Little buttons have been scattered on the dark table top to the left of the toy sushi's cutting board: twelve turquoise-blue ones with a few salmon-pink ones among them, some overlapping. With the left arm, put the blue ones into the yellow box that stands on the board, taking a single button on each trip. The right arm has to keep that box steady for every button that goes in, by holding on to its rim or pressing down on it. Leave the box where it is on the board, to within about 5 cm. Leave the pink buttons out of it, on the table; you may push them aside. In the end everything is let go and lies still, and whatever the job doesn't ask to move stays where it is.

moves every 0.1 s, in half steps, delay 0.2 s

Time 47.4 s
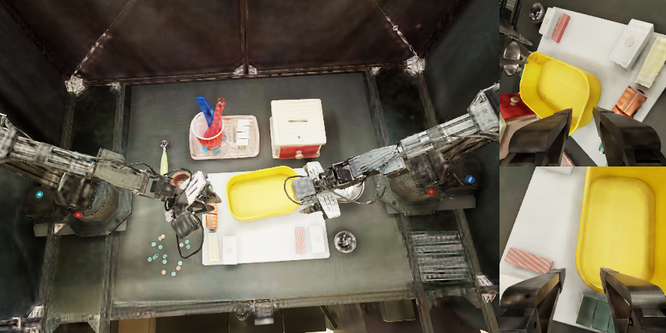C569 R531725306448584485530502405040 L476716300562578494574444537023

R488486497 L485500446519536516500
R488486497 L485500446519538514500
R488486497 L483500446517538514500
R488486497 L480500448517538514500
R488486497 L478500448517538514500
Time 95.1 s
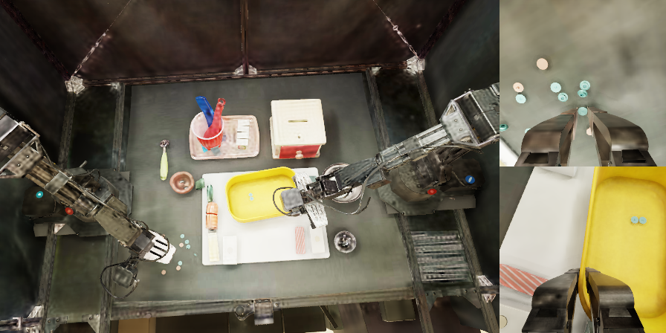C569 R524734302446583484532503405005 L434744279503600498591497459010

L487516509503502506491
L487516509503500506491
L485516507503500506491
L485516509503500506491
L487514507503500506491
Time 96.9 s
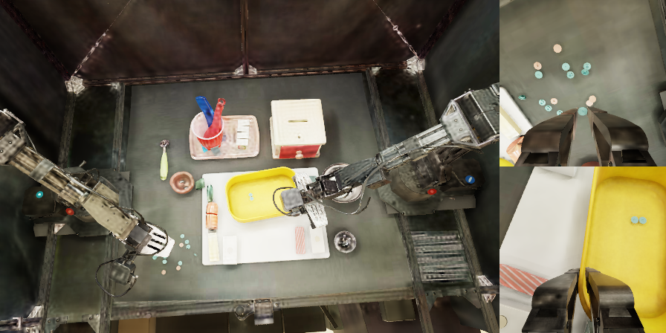C569 R524734302446583484532503405005 L439726283501600499594499465006

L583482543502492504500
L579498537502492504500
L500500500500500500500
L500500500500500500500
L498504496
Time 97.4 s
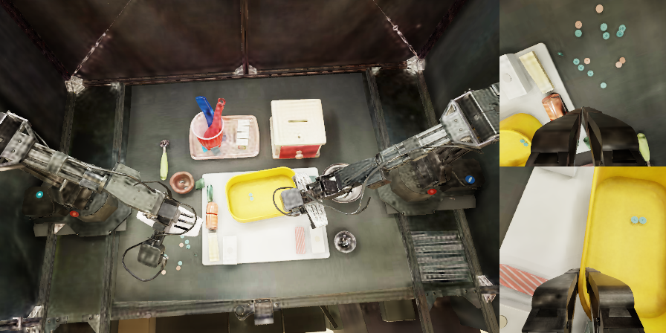C569 R524734302446583484532503405005 L454718291502600499596498471000

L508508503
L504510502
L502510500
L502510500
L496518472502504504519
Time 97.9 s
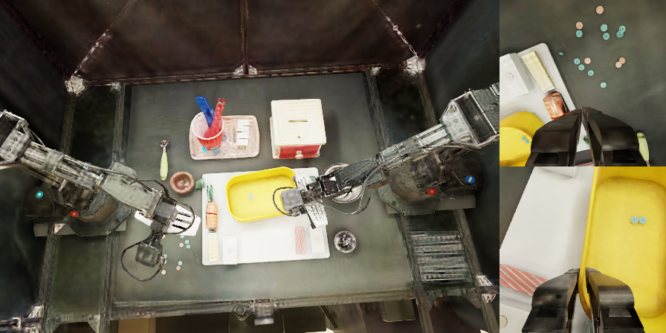C569 R524734302446583484532502405005 L453717290503600499595496470003

L491524443501510506519
L488526431501512506514
L486536429501514506500
L486550431503514506500
L489550443502512504500
L492558453502512504500
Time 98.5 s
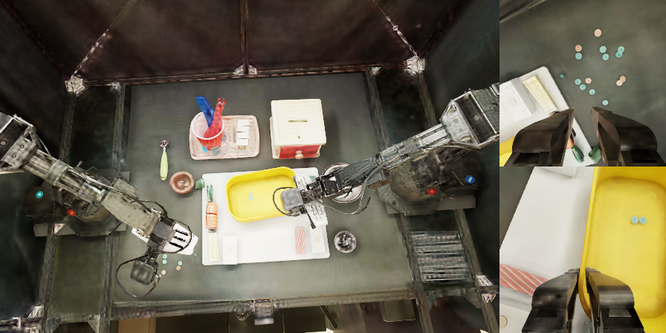C569 R524734302446583484532502405005 L451722278501600499593499463019

L491568463504510504500
L485572467503510506500
L486552481503508506500
L489548493503506506500
L490546499503506506500
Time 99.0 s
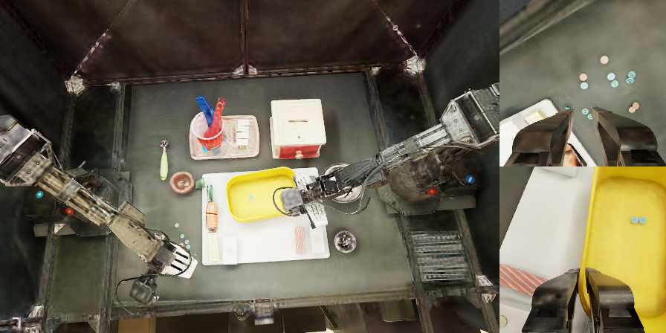C569 R524734302446583484532502405005 L450731270501600499590499456020

L490548499503506506500
L490544499503506506500
L488540499503506506500
L486536501503506506500
L488532501504506504500
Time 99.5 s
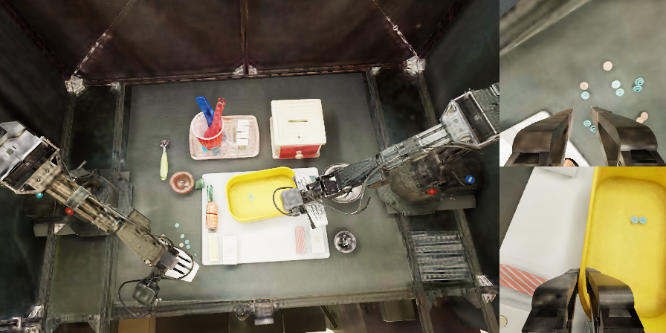C569 R524734302446583484532502405005 L451738269500600500589500454020

L488534501503506506500
L486536501503506506500
L488530503504504504500
L490522503504502504500
L488518501504502504500
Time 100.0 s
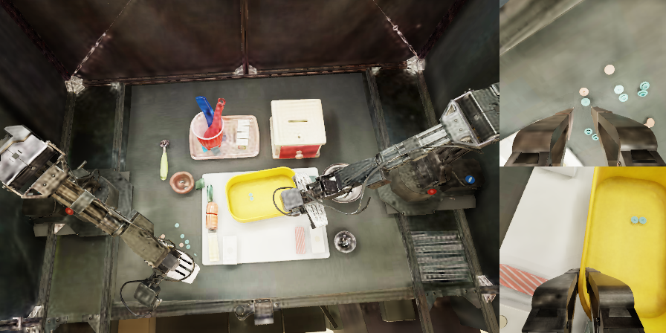C569 R524734302446583484532502405005 L450741269500600500588500453020

L488516503503502506500
L488516501504504504500
L488516503504502504500
L490516503504502504500
L490516503504502504500
L490516503504502504500
L490514503
L490516503504502504500
L490516503504502504500
L488516501504502504500
L490516503504502504500
L486520503
L484526503504502504500
L480528502501502506500
L484530503503502506500
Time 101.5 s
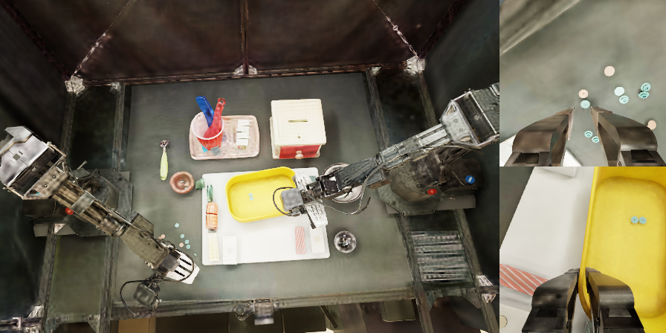C569 R524734302446583484532502405005 L450742268500600500588500452020

L488532505504500504500
L488526505
L488520505504502504500
L488518503503502506500
L486520503503502506500
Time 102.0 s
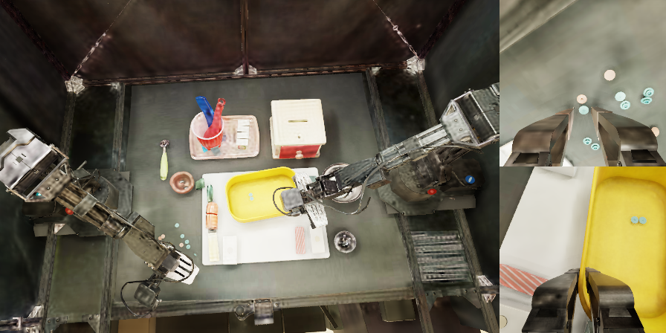C569 R524734302446583484532502405005 L450744268500600500588500452020

L488518505503502506500
L486518505503502506500
L486518503503502506500
L488518505503500506500
L488518505503500506500
L488518505503500506500
L488518505504502504500
L488518505503502506500
L486520505503502506500
L488518503
L486518503503500506500
L486520505503500506500
L486520505503502506500
L486518503503502506500
L486518505503500506481
L486520505503500506481
L486514503504502504492
L488512503504502504491
L486514505504502504491
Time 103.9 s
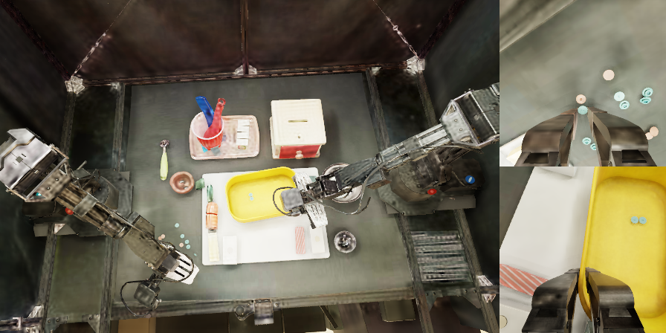C569 R524734302446583484532502405005 L449744269500600500588501452010

L488514505
L488514505
L488514505
L486514505
L486514505
L488512505
L488512503
L488514505
L486514505
L488514505
L488512505
L486514505
L486514503
L488512503
L486514505
L486514505504502504491
L488512505
L488512505
L486514505
L488478505504506504491
L491444507504512504491
L513412515500516502491
L532402527500516502491
L549422540500510502491
L554446549502508502491
L554460547500508502491
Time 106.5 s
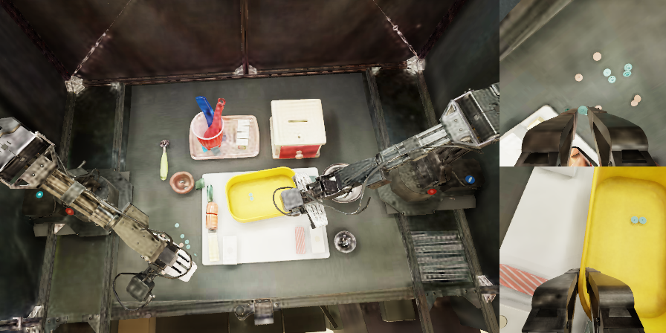C569 R524734302446583484532502405005 L454726274498600501582502443010

L558474549500508502491
L562488552500508502491
L562500552502508502491
L560506553502508504491
L562510554502508504491
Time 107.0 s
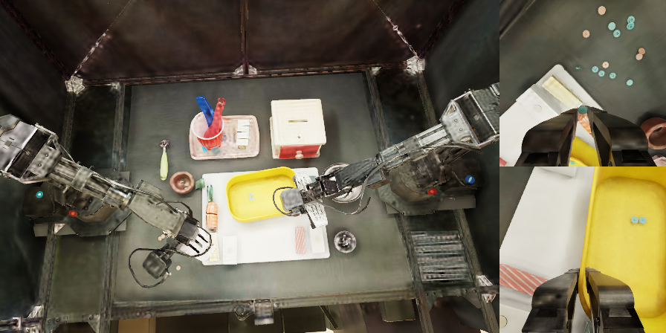C569 R524734302446583484532502405005 L467720285499600501578501437010

L561512556502508504491
L562512554502508504491
L563512556500508502491
L561512556500508502491
L563512556500508502491
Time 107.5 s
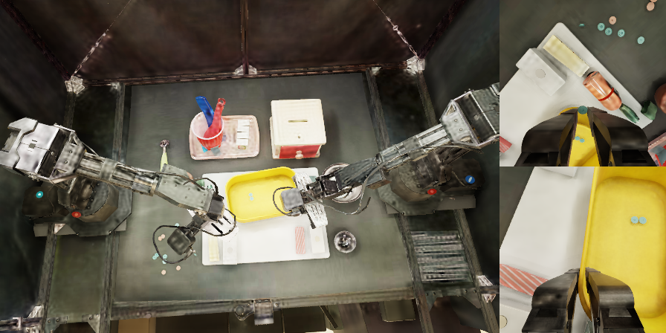C569 R524734302446583484532502405005 L481720297499600501573501432010

L564514554500508504491
L562514554500508504491
L556532549500510504491
L550548545500510502491
L545554540500508502491
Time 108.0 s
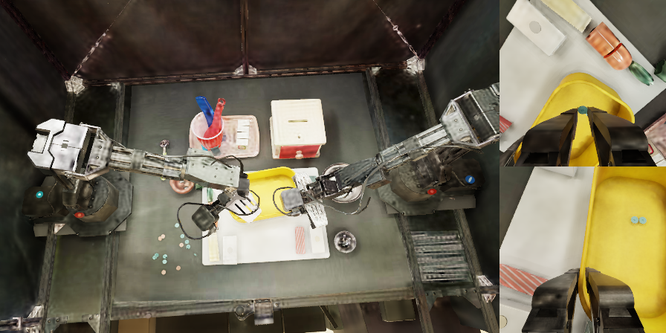C569 R524734302446583484532502405005 L494723308498600501568502427010

L530542527
L517542515500504502491
L507544507500506502491
L506544505500506502491
L501542506
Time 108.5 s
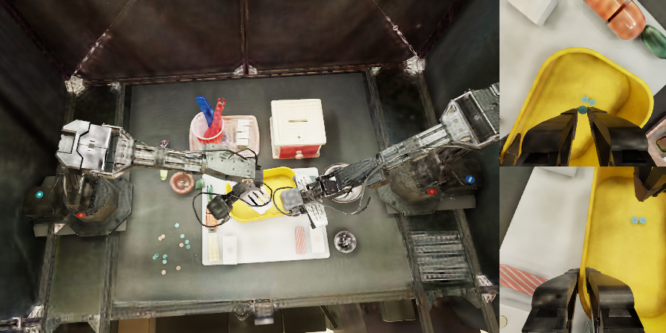C569 R524734302446583484532502405005 L500731312499600501565501424010

L497538508500504504491
L493536507
L494534505
L494532503
L494532501500504504491
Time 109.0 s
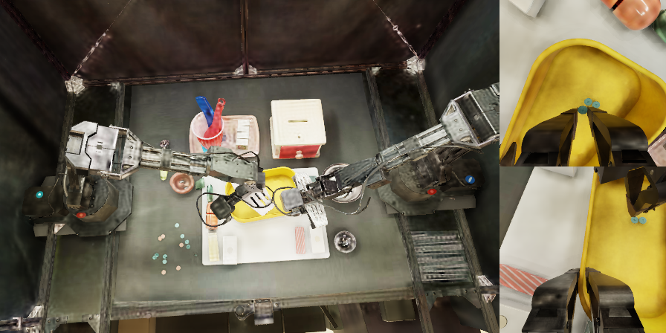C569 R524734302446583484532502405005 L501735313500600501563501423010

L492530503501504506491
L490528503501502506491
L494518505
L494516501
L492514503
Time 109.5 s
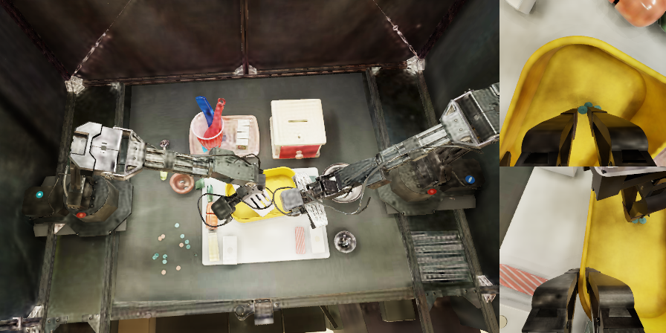C569 R524734302446583484532502405005 L501738313499600501562501422010

L492516501
L494514503
L492514503
L490516503
L492514503
L494514501
L492514503
L492514503
L492516501
L492514503
L494514501
L492514503
L494512503
L496506502
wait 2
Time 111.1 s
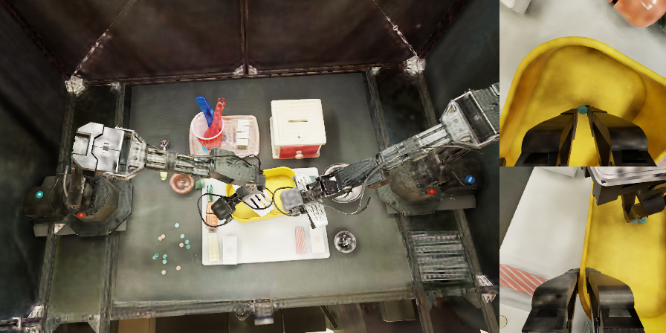C569 R524734302446583484532502405005 L500740313498600501562502422010

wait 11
L500502500500500500514
L502500500498500498511
L498500500500500500508
hold
hold
hold
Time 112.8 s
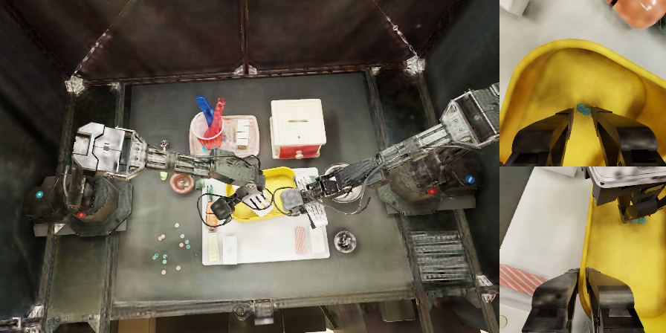C569 R524734302446583484532502405005 L500740313497600501562502422020

L498458500500504500500
L490420497498510500500
L469396489498514496500
L450390478499516494500
L432426472498514496500
L423458465500514498500
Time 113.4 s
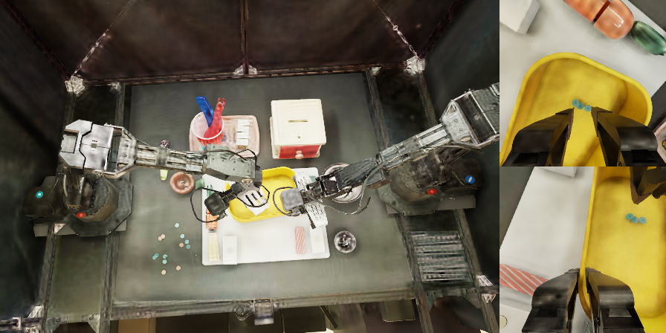C569 R524734302446583484532502405005 L493726312496600501556503417020

L425480467500512498500
L424486469500514498500
L424488469498514498500
L426492472500512498500
L426494472500512498500
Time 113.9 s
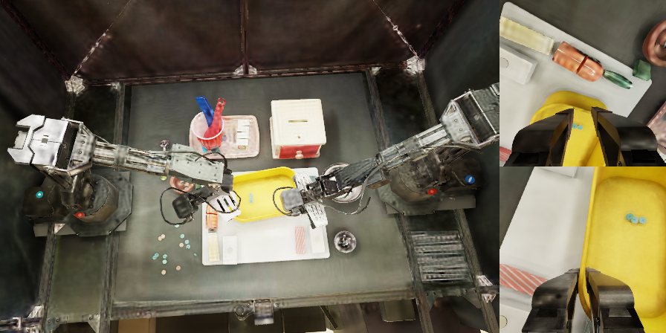C569 R524734302446583484532502405005 L477722307496600501549503413020

L424498469498512500500
L426498474498512500500
L426508472500512500500
L424516471500512498500
L428522472500512500500
